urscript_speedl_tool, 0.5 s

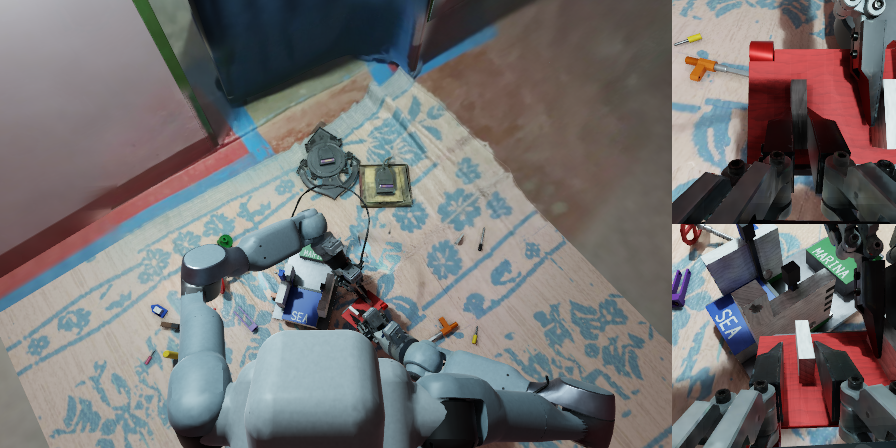R 53 1332 202, -55 67 51, 72 5 70, 22. L 89 1338 245, 57 53 -63, -72 -6 -69, 9. Camera 1555, 0 94 35, 100 0 0

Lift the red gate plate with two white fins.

speedl(in_tool([0.000, 0.000, 0.007, 0.00, 0.00, 0.00]), a=5) # right
rq_move(255) # right
speedl(in_tool([0.000, 0.000, 0.000, 0.00, 0.00, 0.00]), a=5) # left
rq_move(255) # left
